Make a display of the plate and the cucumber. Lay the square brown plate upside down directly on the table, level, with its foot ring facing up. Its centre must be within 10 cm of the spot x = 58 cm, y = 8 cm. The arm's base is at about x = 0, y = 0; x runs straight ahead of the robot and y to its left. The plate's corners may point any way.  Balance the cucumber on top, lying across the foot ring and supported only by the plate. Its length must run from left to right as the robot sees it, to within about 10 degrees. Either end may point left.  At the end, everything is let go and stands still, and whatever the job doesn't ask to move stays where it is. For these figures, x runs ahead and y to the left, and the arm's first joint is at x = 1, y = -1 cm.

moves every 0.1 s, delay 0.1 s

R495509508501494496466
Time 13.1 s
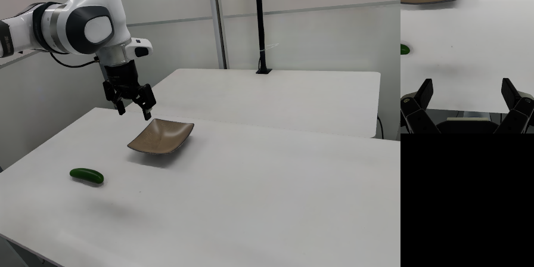C532 R435597429494600507588508454090e383536318

R490519515502487491466
R486527522503481487467
R483532523504478484482
R483531522504477484500
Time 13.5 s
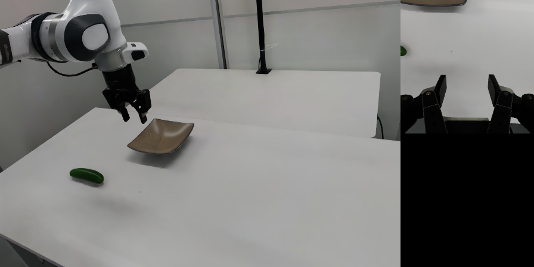C532 R432602434500600509593503463057e382536319

R485530520504476483500
R486527517504476483500
R487526516505476483500
R487525516505476484500
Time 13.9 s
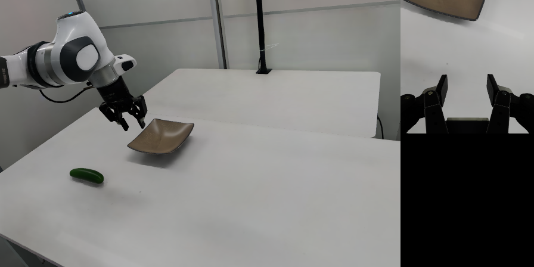C532 R427612443513598514598489484056e381536320

R487524515505476484500
R488523514504476483500
R488523515504476483500
R488523516504476483500
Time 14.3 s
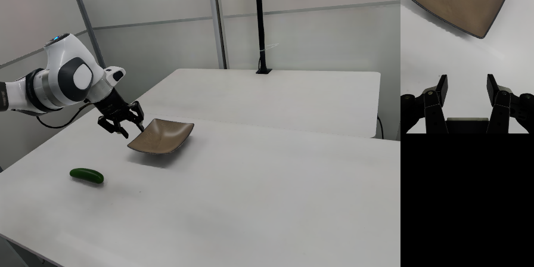C532 R423621449524594522596474506056e379536320

R488524517504475484500
R489525518504475484500
R490525519504475484500
R491525519504476484500
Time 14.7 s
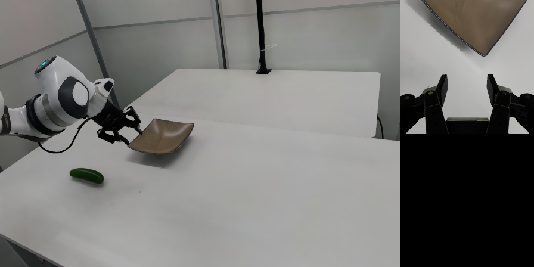C532 R420628454533589533587458525056e379536321

R491525520504476485500
R492525520504477485500
R494524520505478486500
R496524520505478486500
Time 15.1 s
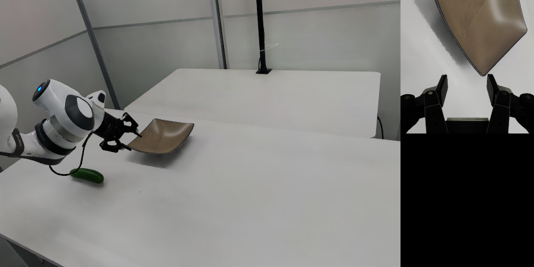C532 R417636460537582544570444544056e381538325

R497524520505479487500
R499517514504485491500
R500515515504487492500
R500511517504487492500
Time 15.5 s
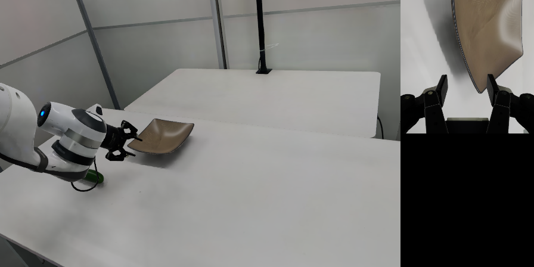C532 R416643463538575554553434554056e383540330

R500509518504488493500
R500508517503490495500
R500507516503492496500
R500505515503493497500
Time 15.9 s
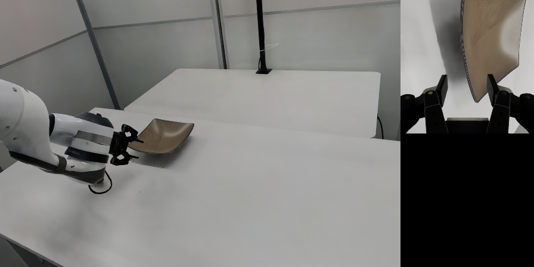C532 R416647466537571560541430558056e385541334

R500505515503494497500
R501505514503494497500
R501506514503494497500
R500505513503495498500
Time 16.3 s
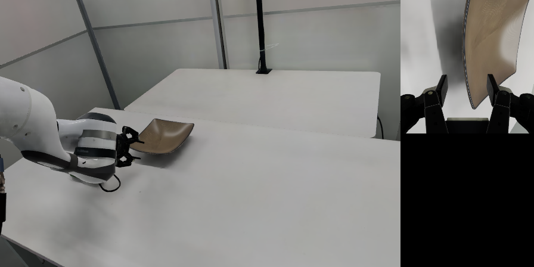C532 R417649467536569563534427560056e386543337

R500502511502496499500
R499500510502498500500
R499498508
R499497507
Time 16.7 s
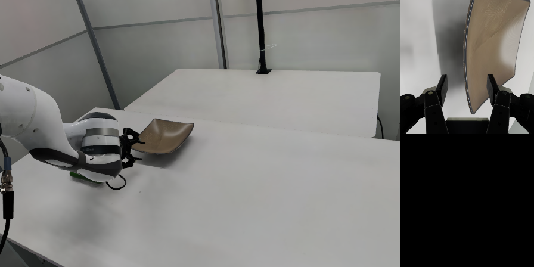C532 R417651469536568565531426560056e387544339

R499497506
R499498505
R500499504
R500500502
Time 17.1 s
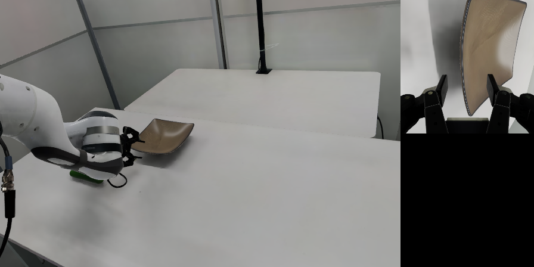C532 R417650470535567566531426559056e387544339

hold
hold
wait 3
R505508508
R509515515
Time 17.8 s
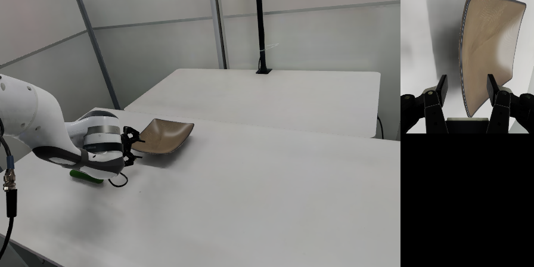C532 R417650471535567566531426559056e387545340

R511518517
R511520519
R511519519
R510515517
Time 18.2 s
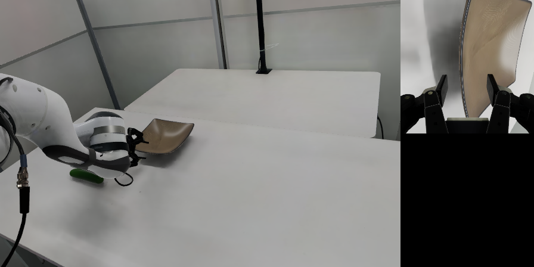C532 R419655474535567566531426559056e389548344

R510512515
R508509512
R508507510
R507506509
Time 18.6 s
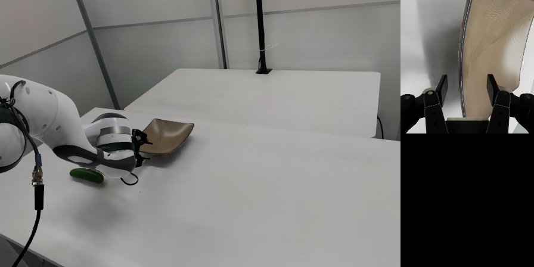C532 R421659478535567566530426560056e390551349

R507506508
R507506508
R507506507
R505504505500500501460
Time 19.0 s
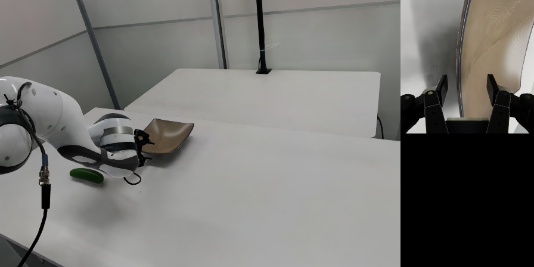C532 R422660480535567566530426559056e391553351

R504502503500500501460
R503501501500500501460
R503500501500500501460
R503500500500500501475
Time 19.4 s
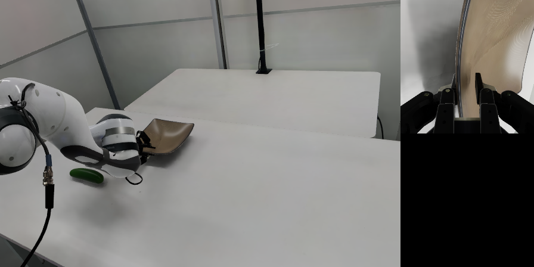C532 R422661481535567566530426559025e392554352

R503499501500500501485
R502501499500500501486
R500507495499500501488
R499510493498500500489
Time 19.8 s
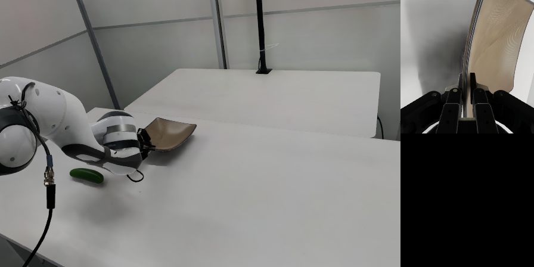C532 R423659483535566567530425558011e392554352

R499511493498501501490
R498511493498501501490
R498511493
R498511493
R498511493
R498511493
R498511493
R498511493
R498511493
R498511493
R498511493
R498511493
R498511493
R498511493
R498492493497501501490
R498474492496501502490
R498466490493503503491
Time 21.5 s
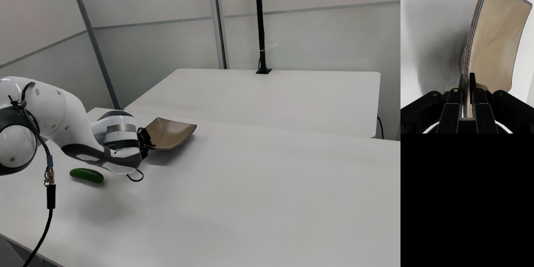C532 R423657484534566567531425558009e392554351

R498466484491503503491
R499461479488505504492
R500461479489504502492
R500456475487508503492
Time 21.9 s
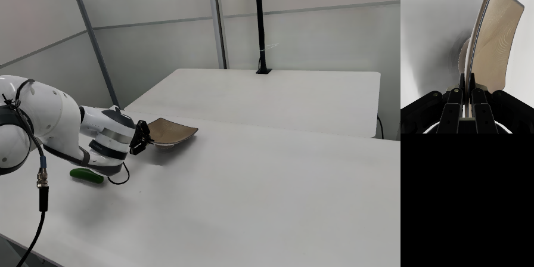C532 R424651484532573560539432562008e392551348

R499454471485511505492
R498457468483514507492
R496459468483514509492
R496464470484514510492
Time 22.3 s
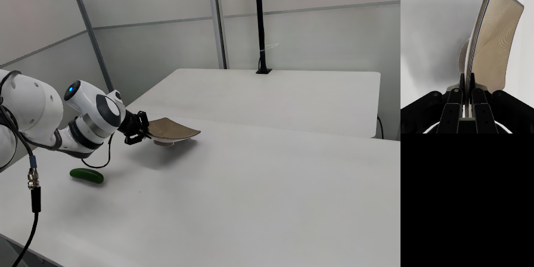C532 R425642479534583545553444564008e390547342

R497469472484514512492
R498471473485514513492
R497470473485514514492
R496467474486514515492
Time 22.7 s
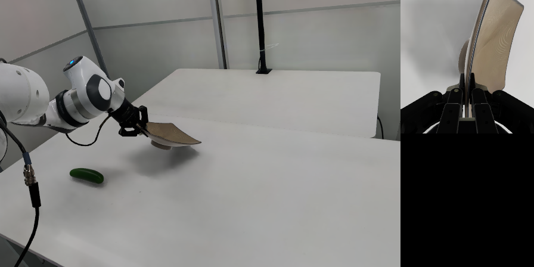C532 R426636471529592526570461560008e389545340

R494465475487514517492
R493466476488514518492
R492468477489513519492
R492471478490513520492
